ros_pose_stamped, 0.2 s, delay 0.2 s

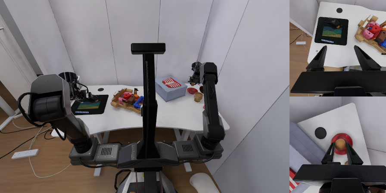R 574 -442 94, 52 -18 -83, -32 -95 1, 31. L 235 381 224, 75 11 -66, 15 -99 1, 81. Camera -367 25 673, 79 -2 -61, -3 -100 0
right_pose: {position: {x: 0.5737, y: -0.4425, z: 0.0938}, orientation: {x: 0.945, y: -0.156, z: 0.283, w: 0.050}}
right_gripper: {position: 0.0314}
left_pose: {position: {x: 0.2348, y: 0.3812, z: 0.2238}, orientation: {x: -0.907, y: -0.070, z: -0.414, w: 0.029}}
left_gripper: {position: 0.0812}

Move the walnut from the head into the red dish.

right_pose: {position: {x: 0.5796, y: -0.4495, z: 0.0685}, orientation: {x: 0.943, y: -0.156, z: 0.290, w: 0.048}}
right_gripper: {position: 0.0204}
left_pose: {position: {x: 0.2348, y: 0.3811, z: 0.2238}, orientation: {x: -0.907, y: -0.070, z: -0.414, w: 0.029}}
left_gripper: {position: 0.0823}
